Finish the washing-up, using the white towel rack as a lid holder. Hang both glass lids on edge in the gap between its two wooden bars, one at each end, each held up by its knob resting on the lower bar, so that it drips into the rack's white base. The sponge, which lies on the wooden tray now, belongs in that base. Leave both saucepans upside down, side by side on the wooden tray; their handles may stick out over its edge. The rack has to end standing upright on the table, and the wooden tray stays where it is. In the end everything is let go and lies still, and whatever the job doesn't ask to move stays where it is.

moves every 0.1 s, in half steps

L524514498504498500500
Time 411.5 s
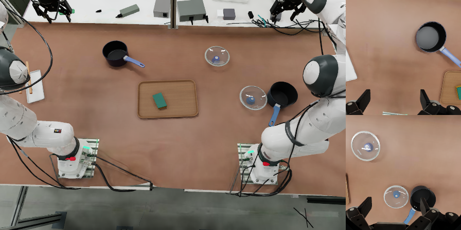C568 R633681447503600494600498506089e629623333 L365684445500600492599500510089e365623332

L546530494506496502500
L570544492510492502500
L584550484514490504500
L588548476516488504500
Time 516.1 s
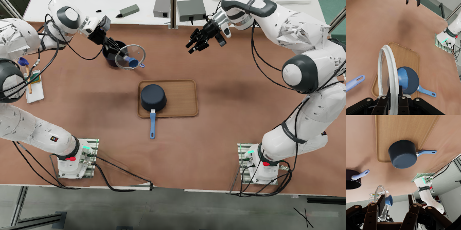C568 R521707427427559465526477406046e616630345 L436713422569570483519460411014e368621324

L414510482494474518490
R500504498 L410510480494472518490
R498506498 L400512482492468520490
R498506498 L420508484496474516490
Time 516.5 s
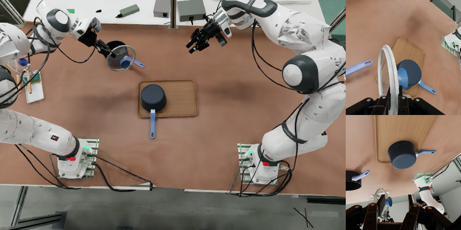C568 R521707426428559465526476406046e616630345 L426713421567573488531458415014e365620318

R498504498 L416506482496474518490
R498504500 L412508482494472518490
L400508482492468520490
L418508486494474516490
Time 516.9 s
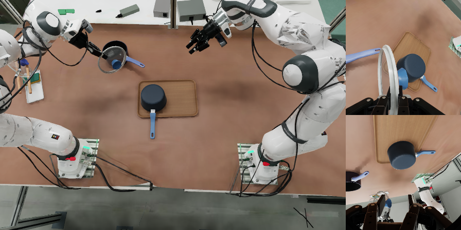C568 R522708426428559464525475407046e616630345 L413714419563577493545456422014e362619312

L416506484496474518490
L412506484494472518490
L402508482494468520490
L420504486496474516490
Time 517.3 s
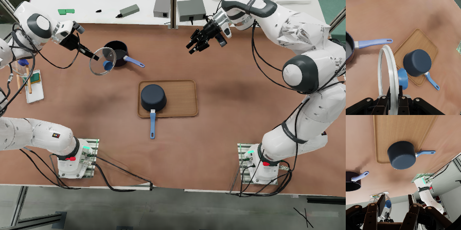C568 R522708426428559464525475407046e616630345 L401715417559581497557456430014e360619306

L416504486496474516490
L412504484494472518490
L400506484492468520490
L422504486496474518490
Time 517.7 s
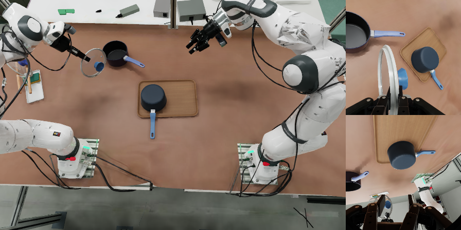C568 R522708426428559464525475407046e616630345 L389715416554584501567457440014e360620302

L418504486496474518490
L414504484494472518490
L402504484494468520490
L420502488496474516490
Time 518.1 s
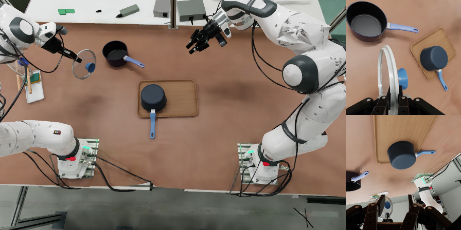C568 R521708426428559464525475407046e616630345 L378716414549587504577459451014e360620299

L418502486496474516490
L414502484494472518490
L402504482492470520490
L422502486496476516490
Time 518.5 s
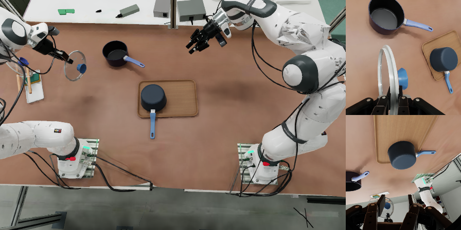C568 R521708426428560465525475406046e616630345 L368717413543590506584462461014e360620296

L418502486496476516490
L414502484494474518490
L400502482492470520490
L420500486494476516490
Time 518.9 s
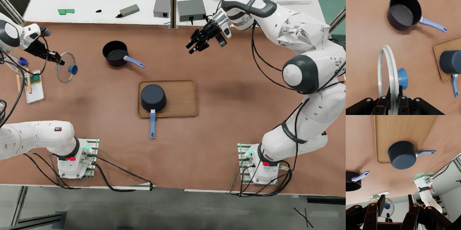C568 R521708426428560465525475406046e616630345 L355718411537593507591466475014e361620295

L418498486494474516490
L412498486494472518490
L400498486492470522490
L418494492494476518490
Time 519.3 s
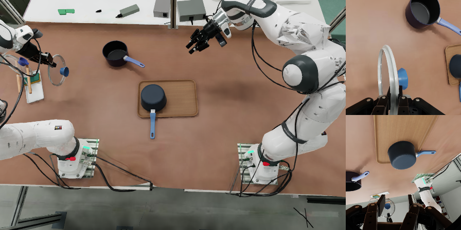C568 R521708426428560465525475406046e616630345 L344719408531595507595470488014e362620295

L414492494494476518490
L408492496494474520490
L394496494492470522490
L414496498494476518490
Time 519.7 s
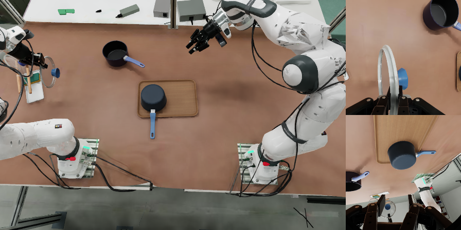C568 R521708426428560465525475407046e616630345 L333718406524597508597475501014e363620295

L410498500494476518490
L402502502492474520490
L388504502490470522490
L406504506490478518490
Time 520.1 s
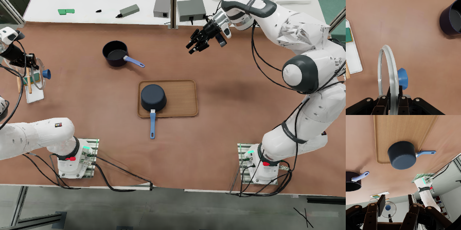C568 R521708426428560465525475407046e616630345 L323718403518598508597481514014e363620295

L406506508490478518490
L410508510490478518490
L410508508490478518490
L414506510490480518490
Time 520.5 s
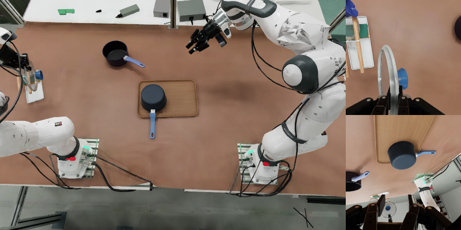C568 R521708426428560465525475407046e616630345 L313719402513599506596486525014e363620298

L424504510492484516490
L432504512492488514490
L440504512494490514490
L444504512494492514490
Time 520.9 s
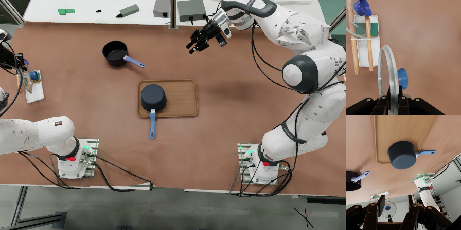C568 R521708426428560465525475407046e616630345 L308719402511599504595489531014e362620301

L446504510494492514490
L448502510494492512490
L448502510494492512490
L450502510494492512490
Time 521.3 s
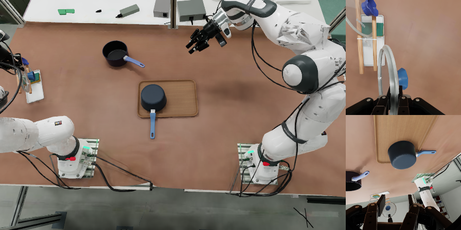C568 R521708426428559465525475406046e616630345 L304719401509600504593491535014e362620302

L456502512494494512490
L462502512496498512490
L468502512496498510490
L470502512496500510490
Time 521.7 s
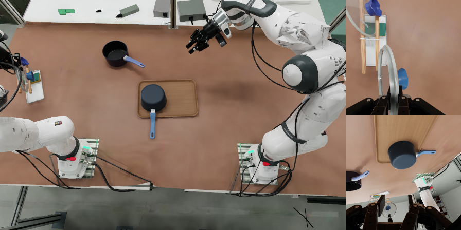C568 R521708426428559465525475406046e616630345 L303719401508600503593491536014e361619303

L470502512496500510490
L470502512496500510490
L474502512496500508490
L482502512
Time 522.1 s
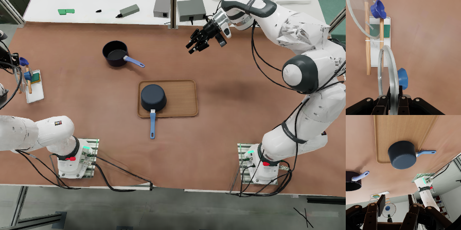C568 R521708426428559465525475406046e616630345 L300719402505600502593495536014e361619305

L492502508
L498502504
hold
L504498498
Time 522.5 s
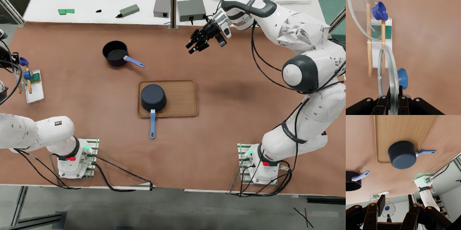C568 R521708426428559465525475406046e616630345 L299720403504600501593496536014e360619307

L504496496
L504496496
L504496496
L504496496
L504496496
L504496496
L504496496
L494518492502498500490
L484538488
L474562484
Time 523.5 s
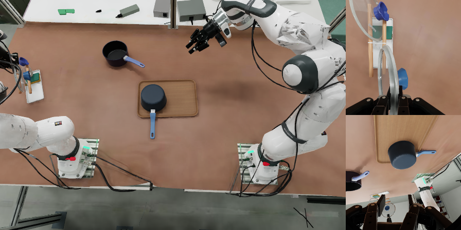C568 R521708426428559465525475406046e616630345 L298721403504600502593496537014e359619307

L468582482
L466590482
L464588486
L472570492
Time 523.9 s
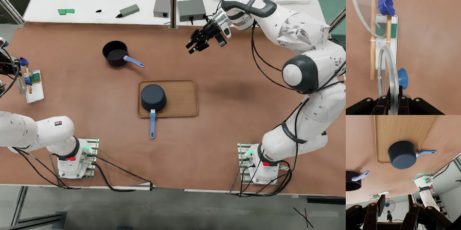C568 R521708426428559465525475406046e616630345 L294731400503600502592496539014e358619309

L472560494
L474550494
L478542494
L480540494
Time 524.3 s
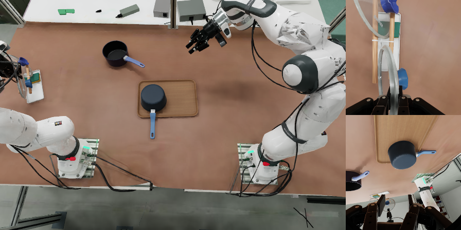C568 R521708426428559465525475406046e616630345 L291736400503600501592497539014e356620312

L482538494
L484538494
L486536494
L486536494
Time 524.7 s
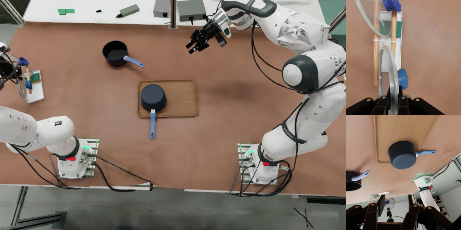C568 R521708426428559465525475406046e616630345 L290738399502600501592498538014e355620314

L486536494
L486536496
L488532496
L490528498
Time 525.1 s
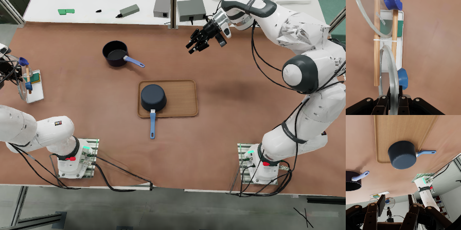C568 R521708426428559465525475406046e616630345 L289740399502600501593498538014e355620315

L492524498502502494490
L492520498502502494490
L492520498502502494490
L494518500502502494490
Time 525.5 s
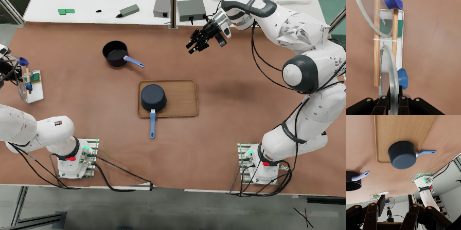C568 R521708426428559465525475406046e616630345 L289741398503600501593497538014e355620316

L494518500
L498514502
L500506504
L502500506
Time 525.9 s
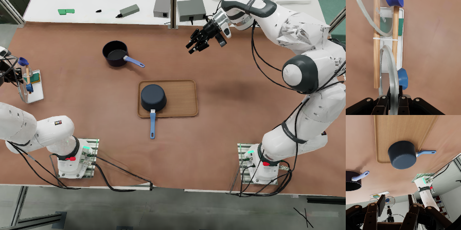C568 R521708426428559465525475406046e616630345 L288744398505600501593495537014e354620317

L502494506
L500494506
L500494504
hold
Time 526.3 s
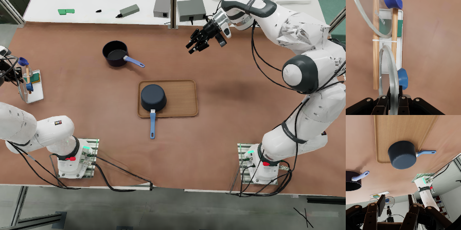C568 R521708426428559465525475406046e616630345 L288743399504600502593495537014e354620318

hold
hold
L502500496
L502500496
hold
L502500498
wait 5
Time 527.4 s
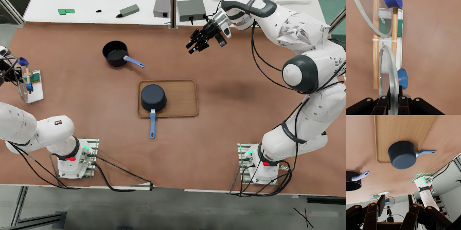C568 R521708426428559465525475406046e616630345 L288743398505600502593495537014e354620318

L500500500500498500516
L500500500500498500516
L500500500500498500516
L502500498500498500507
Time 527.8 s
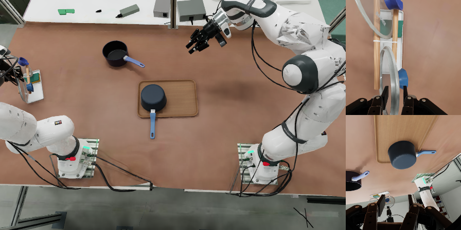C568 R521708426428559465525475406046e616630345 L287743399504600502593495537030e354620318

L504504496
L504504496
L504504496
L504504496
L504504498
L504504498
L504504498
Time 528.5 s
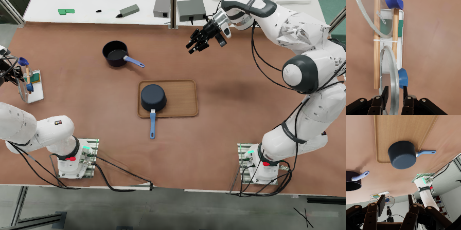C568 R521708426428559465525475406046e616630345 L288743398505600502593495538030e354620318

L486506492500500500535
L470506486500502500535
L454506482500502502534
L442508480500502502520
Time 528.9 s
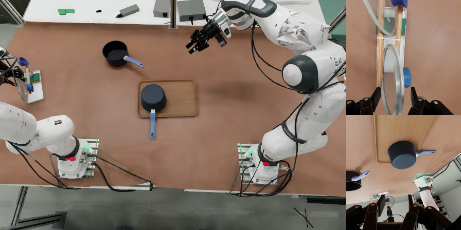C568 R521708426428559465525475407046e616630345 L286743396505600501592495539062e353620318

L432512480502504502507
L428514484
L430506486502506502500
L434498486500506502500
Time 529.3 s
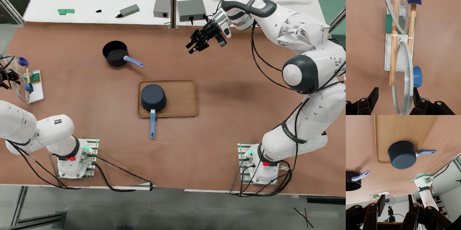C568 R521708426428559465525475407046e616630345 L280744392505600502592495540065e352621318

L450460484500506502500
L466424480500506502500
L494392490500512502475
L518368498500516506475
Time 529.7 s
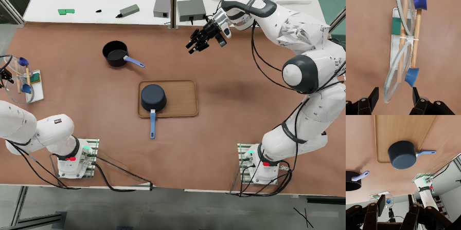C568 R521708426428559465525475407046e616630345 L275737391506600502592494540056e352621317

L544378512498518508476
L562400524498516510493
L572424534498510510500
L554452526496506508500
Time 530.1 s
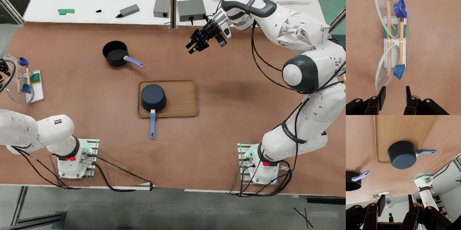C568 R521708426428559465525475407046e616630345 L284722396504600502594495534040e357620309

L556468526496504508500
L558476526496500508500
L566476532496498508500
L556478524498498508500
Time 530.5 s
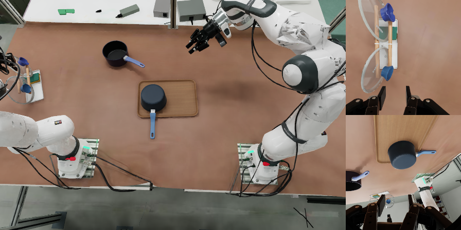C568 R521708426428559465525475407046e616630345 L294720402503600501594497535040e359619308

L560478526498498506500
L562480526498496506500
L572482532498494506500
L560484526500494506500
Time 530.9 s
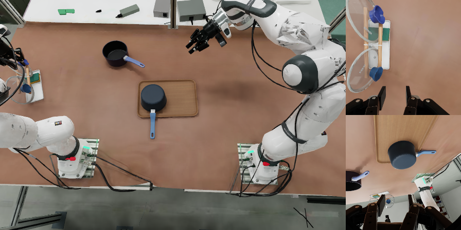C568 R521708426428559465525475407046e616630345 L303718408502600500592498538040e361619308

L564486528500494504500
L568488530502492502500
L576490536502490502500
L566490530502492500500
